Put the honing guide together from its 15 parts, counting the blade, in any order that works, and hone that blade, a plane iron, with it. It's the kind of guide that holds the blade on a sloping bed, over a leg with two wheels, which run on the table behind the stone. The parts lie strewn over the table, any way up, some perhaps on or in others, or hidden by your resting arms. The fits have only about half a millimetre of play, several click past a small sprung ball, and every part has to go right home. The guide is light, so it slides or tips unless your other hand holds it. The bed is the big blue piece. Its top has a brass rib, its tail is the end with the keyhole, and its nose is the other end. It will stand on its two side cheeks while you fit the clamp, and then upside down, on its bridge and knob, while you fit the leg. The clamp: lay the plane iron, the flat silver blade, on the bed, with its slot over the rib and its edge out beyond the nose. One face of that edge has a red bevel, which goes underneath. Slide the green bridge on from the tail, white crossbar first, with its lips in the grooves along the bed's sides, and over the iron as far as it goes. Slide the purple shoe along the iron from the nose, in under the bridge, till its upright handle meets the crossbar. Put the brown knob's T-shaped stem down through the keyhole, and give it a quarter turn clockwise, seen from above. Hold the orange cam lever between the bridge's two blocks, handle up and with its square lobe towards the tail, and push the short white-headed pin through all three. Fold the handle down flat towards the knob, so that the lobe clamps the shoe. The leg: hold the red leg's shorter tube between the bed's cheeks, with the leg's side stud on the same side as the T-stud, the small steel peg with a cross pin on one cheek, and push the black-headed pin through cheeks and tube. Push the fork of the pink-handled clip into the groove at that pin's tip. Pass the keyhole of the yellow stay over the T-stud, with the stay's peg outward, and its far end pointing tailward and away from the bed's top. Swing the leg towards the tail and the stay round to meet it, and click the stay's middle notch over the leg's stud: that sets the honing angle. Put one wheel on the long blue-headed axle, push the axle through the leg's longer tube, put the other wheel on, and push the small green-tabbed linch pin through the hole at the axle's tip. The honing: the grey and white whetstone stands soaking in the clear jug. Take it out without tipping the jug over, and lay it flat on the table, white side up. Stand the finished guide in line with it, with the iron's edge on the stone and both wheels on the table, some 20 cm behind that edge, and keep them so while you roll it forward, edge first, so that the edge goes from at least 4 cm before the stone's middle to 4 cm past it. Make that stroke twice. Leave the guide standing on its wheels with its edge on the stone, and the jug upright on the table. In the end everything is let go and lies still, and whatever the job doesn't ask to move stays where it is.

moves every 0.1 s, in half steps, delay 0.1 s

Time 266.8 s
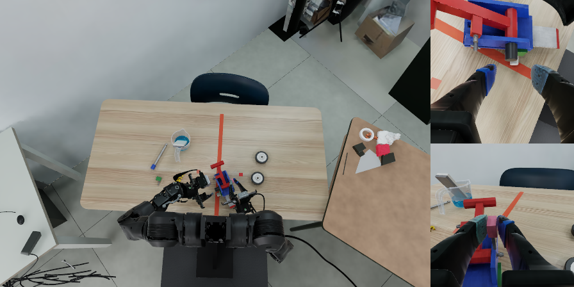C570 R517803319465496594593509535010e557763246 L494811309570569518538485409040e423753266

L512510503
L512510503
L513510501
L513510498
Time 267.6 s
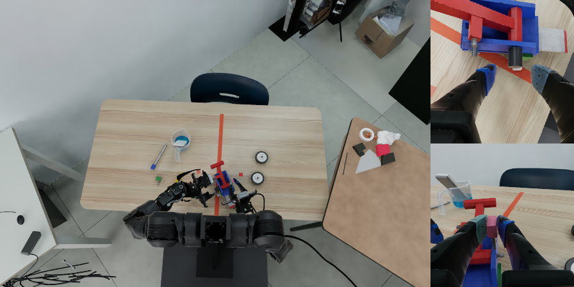C570 R517803319465495594593509535010e557763246 L497815310569570518539485409040e427756267

L513510501
L513510501
L515510502
L515510502e508504514
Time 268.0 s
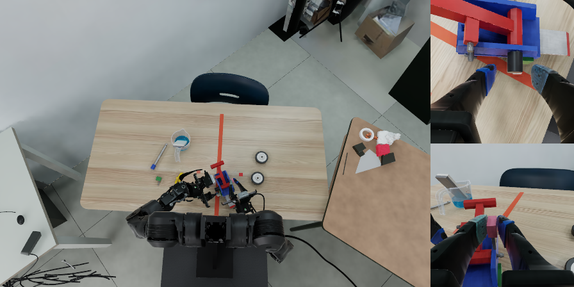C570 R517803319465495594593509535010e557763246 L499818310569570517538485409040e429757268

L515510502e508502514
L510506503
L504502505
hold
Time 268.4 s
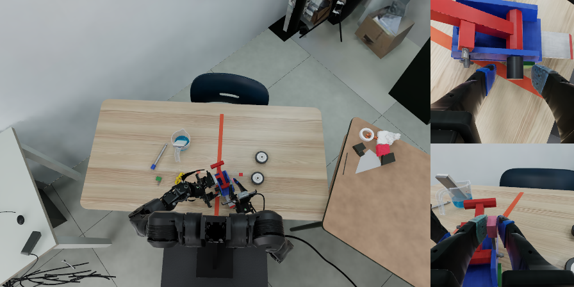C570 R517803319465495594593509535010e557763246 L501819311570570517538485409040e431758270

hold
hold
L501500498501502498461
L501500498500500500461
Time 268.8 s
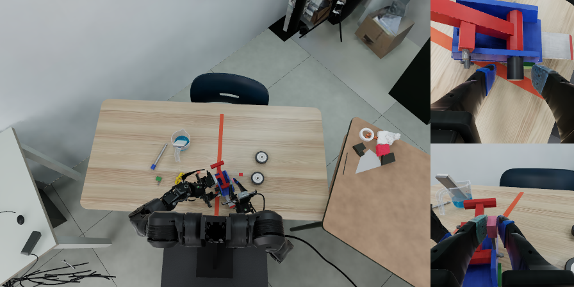C570 R517803319465495594593509535010e557763246 L501819311570569517538485409032e431758270

L500500500500500500476
L501500498500500500483
L500500500500500500483
L500500500500500500483
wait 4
R502506501498500496492
R505512503498500492492
R503508502497500494492
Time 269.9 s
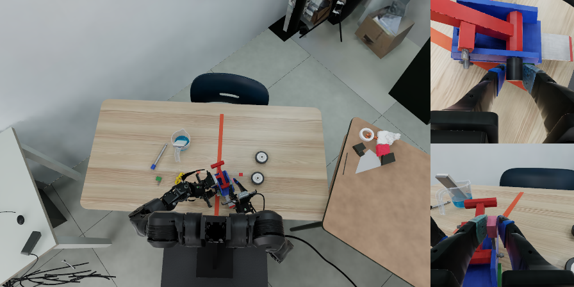C570 R517803319465496594593509535010e557763246 L501819311570569517538484409018e431758270

R502506501
R501502498
R502502497
R504502498
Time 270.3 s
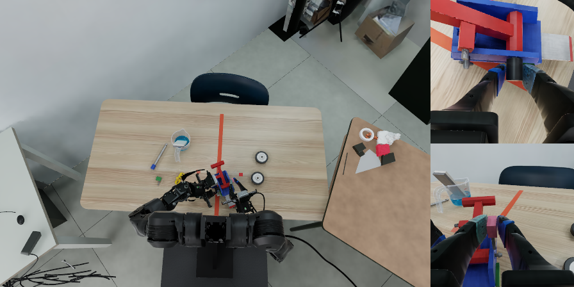C570 R517804320465497594593508535010e557763246 L501819311570569517538484409018e431758270

R503504499
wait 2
R500506496
R500512493499498497492
R500510496
hold
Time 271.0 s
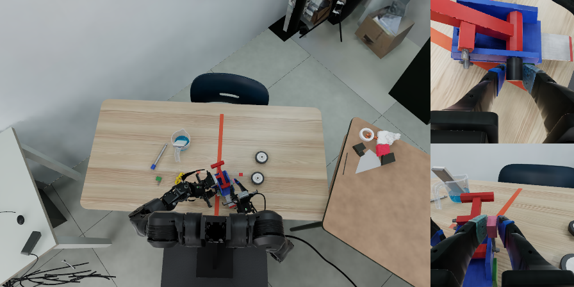C570 R518805319465499594593506535010e557763246 L501819311570569517538485409018e431758270

R496498500
R496498500
R496498500
hold
hold
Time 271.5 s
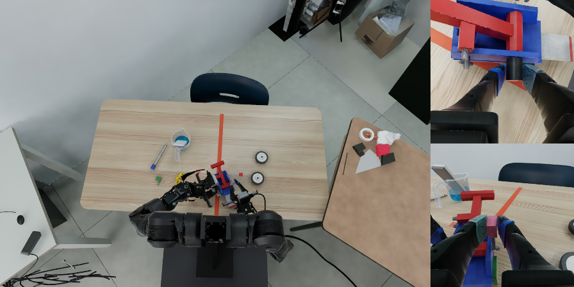C570 R518806319465499594593506535009e557763246 L501819311570569517538484409018e431758270

hold
R502498501
R502496501499500497492
R502496501
hold
R504502498
R504504498
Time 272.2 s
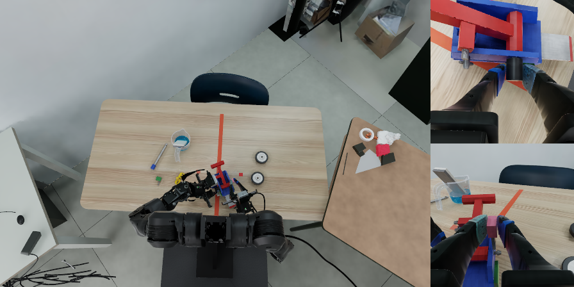C570 R517804319464499593593506536009e557763246 L501819311570569517538484409018e431758270

R504504498
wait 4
R499502502
R499506502
R496510502
R495512501
R494504503
R494506503
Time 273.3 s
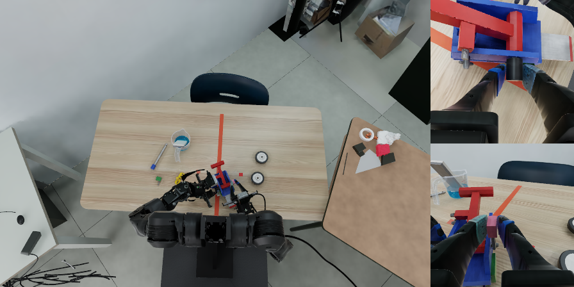C570 R518807319465500594594504535009e556763247 L501819311570569517538484409018e431758270

R495510504
R496512502
R495516501
R496518500
